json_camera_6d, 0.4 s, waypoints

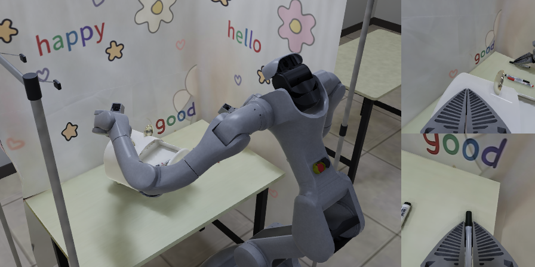R 89 12 2301, -45 43 78, 52 -59 62, 14. L -311 -1 1916, 9 12 99, 99 7 -10, 0. Camera 1332, 0 -83 -56
{"right": {"position": [0.089, 0.012, 2.301], "rotation": [-0.728, -0.684, -0.045, 0.517, -0.591, 0.619], "gripper": 0.014}, "left": {"position": [-0.311, -0.001, 1.916], "rotation": [0.081, -0.990, 0.112, 0.993, 0.070, -0.095], "gripper": 0.000}}

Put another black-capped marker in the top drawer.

{"right": {"position": [0.086, -0.029, 2.272], "rotation": [-0.729, -0.683, -0.048, 0.513, -0.591, 0.622], "gripper": 0.000}, "left": {"position": [-0.311, -0.001, 1.916], "rotation": [0.080, -0.990, 0.113, 0.993, 0.069, -0.097], "gripper": 0.000}}
